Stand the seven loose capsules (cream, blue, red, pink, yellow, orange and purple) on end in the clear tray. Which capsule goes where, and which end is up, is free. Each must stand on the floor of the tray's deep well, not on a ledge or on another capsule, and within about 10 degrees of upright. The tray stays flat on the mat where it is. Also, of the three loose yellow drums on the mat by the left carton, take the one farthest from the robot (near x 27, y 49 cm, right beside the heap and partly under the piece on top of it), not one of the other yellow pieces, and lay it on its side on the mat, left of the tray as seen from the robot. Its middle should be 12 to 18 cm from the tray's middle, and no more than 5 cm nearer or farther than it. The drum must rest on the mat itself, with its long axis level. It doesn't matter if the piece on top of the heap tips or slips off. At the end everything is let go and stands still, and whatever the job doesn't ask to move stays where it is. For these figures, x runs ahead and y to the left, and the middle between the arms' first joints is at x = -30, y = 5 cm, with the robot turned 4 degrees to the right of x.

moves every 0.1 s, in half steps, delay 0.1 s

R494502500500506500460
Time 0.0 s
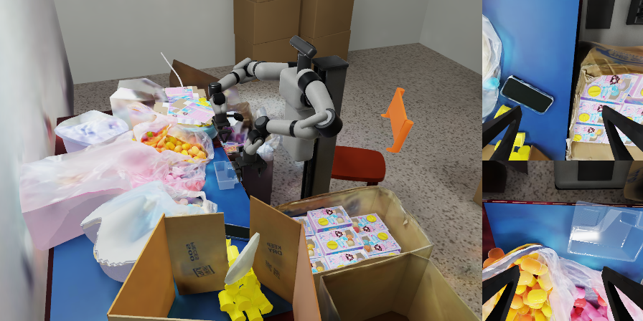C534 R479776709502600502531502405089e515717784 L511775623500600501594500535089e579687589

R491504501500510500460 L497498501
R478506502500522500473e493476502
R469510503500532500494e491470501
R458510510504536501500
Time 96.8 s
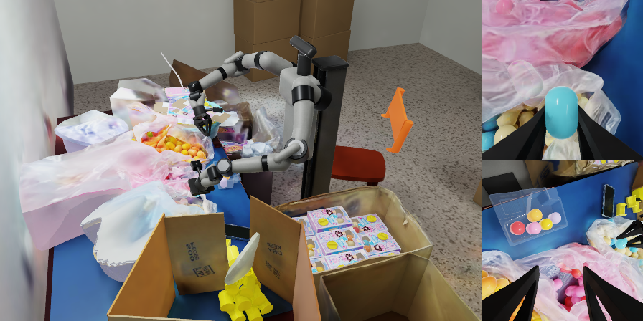C534 R463766696531577445485447417047e505705777 L453793622465582546589514542031e555722596

R519510471495486513500 L541494551524502505500
R521506467496486511500 L541496556524504505500
R521508467496486511500 L542496554522502504500
R521508467495484513500 L543494558524500505500
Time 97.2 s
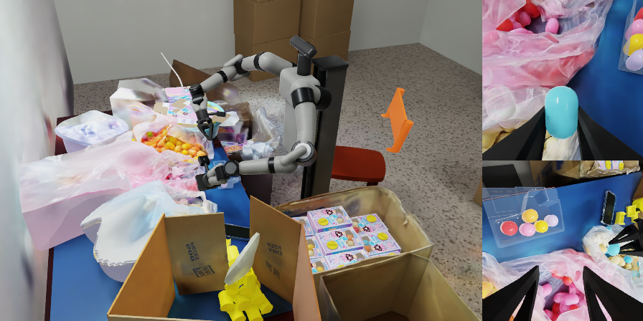C534 R466769691530579446497445417047e505709775 L459790632462572559589511543031e562723594

R520506469493484512500 L539494555524502505500
R520508469496486511500 L543500556525502503500
R521508467495486513500 L546498560525502503500
R521506467493486512500 L544496561525504503500
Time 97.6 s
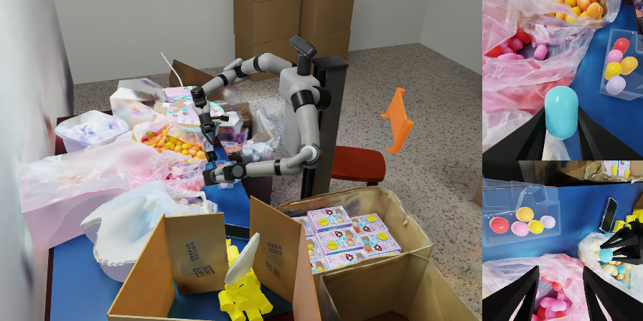C534 R469771685528580448510443418047e504713774 L465787644459559570589509545031e568726593

R517498472494486511500 L543496558525504503500
R516492474496484511500 L544494561526502505500
R513488475496486511500 L544496561524502505500
R512486479496488511500 L540494559523502502500
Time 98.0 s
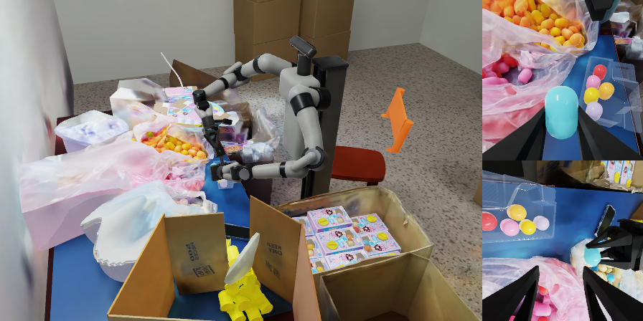C534 R472772680527581448522442421047e504717772 L472785656458544579590506544031e572729594

R508486484496490511500 L531490554521502501500
R507486486497490509500e500514496 L524486549518502502500
R508492490499494504500 L517494530513502500500
R507494492499496502500 L508490524508502501500
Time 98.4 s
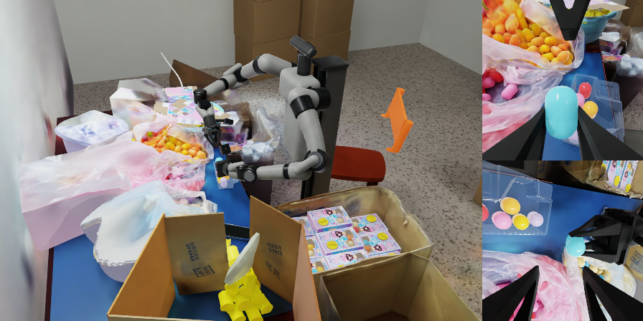C534 R473769678524582448531443424047e504719771 L477783665458533584590502544031e575732595

R507490494499496502500 L504484525508502501500
R507488494499494504500 L502482530508502501500
R507490494497494503500 L501484526506502500500
R505490493 L503488520506502500500
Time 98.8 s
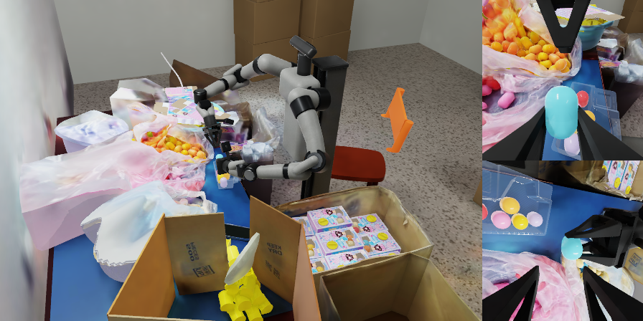C534 R474769677524582448533443425047e504719771 L477781668458530586590502544031e575733596

R501490496 L503492516
R501492496 L503494514
R503494497 L503492516
R501494496 L501492515505500498500
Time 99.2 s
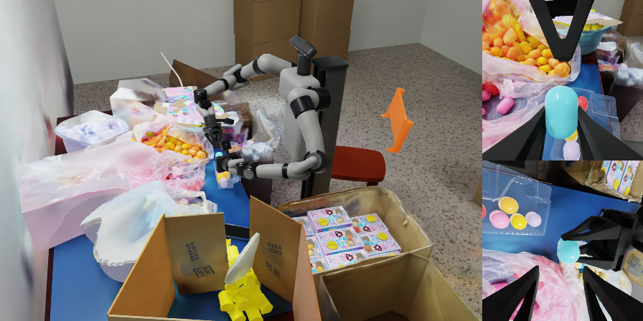C534 R474769677525582448534443425047e504720771 L476779670458528586590502543031e574734596

R501494496 L499492515
R501494498 L502492511
R501494498 L503496510
L504498508
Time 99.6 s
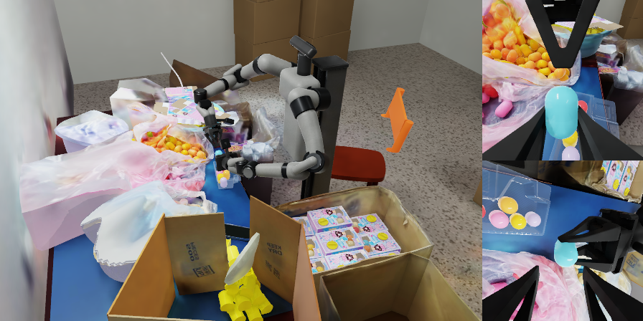C534 R474768677524582448534443426047e504719771 L476778672457527587590501544031e574734597

L505500504
L505500504
L505502504
L503502503
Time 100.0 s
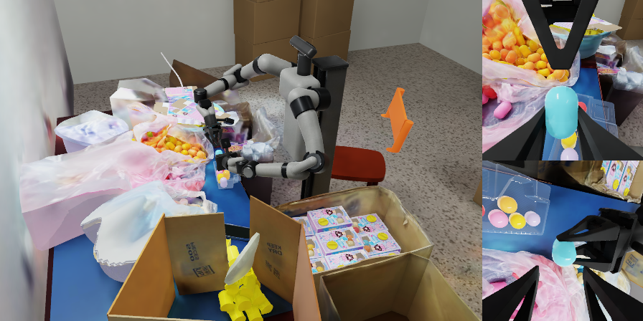C534 R474768677524582448535443426047e503719771 L476778672458526587590500544031e574734597

hold
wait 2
L499494504
L495488509
L491478514
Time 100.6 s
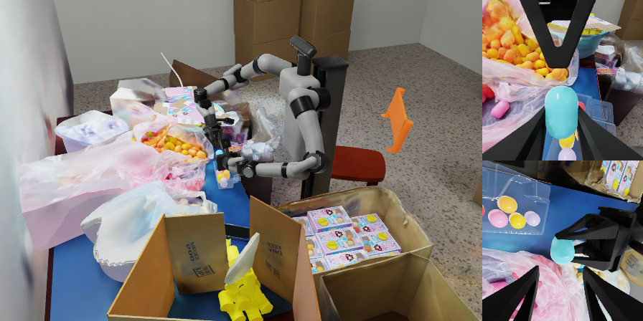C534 R474768677524582448535443426047e503719771 L476778673458527587590499544031e574734597

L489476513
L491478514
L492484510
L493486508
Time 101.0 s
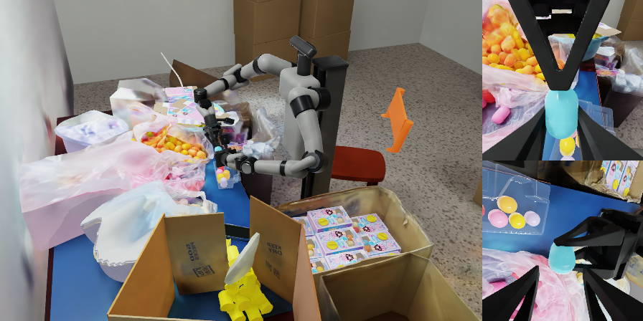C534 R474768677524582448535443426047e503719771 L475775675458527587590499543031e573733597

L493488506
L495488507
L495488507
L493488508
